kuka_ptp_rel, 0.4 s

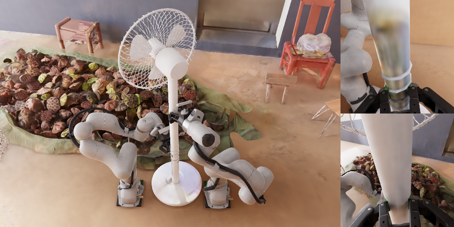R joints 37 -76 28 -126 -5 122 33, 47 9 755, 82 50 -27, 52 -86 0, 36. L joints 84 68 -118 -167 -31 116 104, 27 -4 379, -85 -50 -13, -51 86 0, 36. Camera -1169 -3 1999, 69 2 -72, 2 -100 0

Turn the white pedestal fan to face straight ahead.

R: PTP_REL {A1 -2.87, A2 -0.30, A3 1.85, A4 2.83, A5 -0.53, A6 -3.19, A7 2.19}
R: GRIP(0.0)
L: PTP_REL {A1 -2.61, A2 -1.65, A3 0.14, A4 1.45, A5 -1.02, A6 -2.30, A7 1.21}
L: GRIP(0.0)
